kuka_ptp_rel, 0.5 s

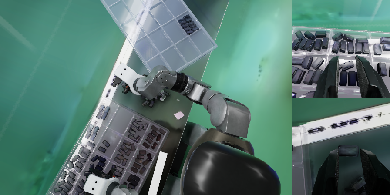R joints -28 -25 -4 -8 85 68 -68, 324 -189 71, 58 -12 -81, -22 -97 -1, 25. L joints -10 16 3 -38 -31 69 19, 314 147 94, 84 -5 -54, -5 -100 1, 20. Camera 169 2 881, 8 -20 -98, -93 -36 0

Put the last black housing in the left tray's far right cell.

R: PTP_REL {A1 -3.11, A2 7.25, A3 7.55, A4 2.69, A5 -4.65, A6 -2.78, A7 -1.53}
R: GRIP(13.7)
L: GRIP(18.5)
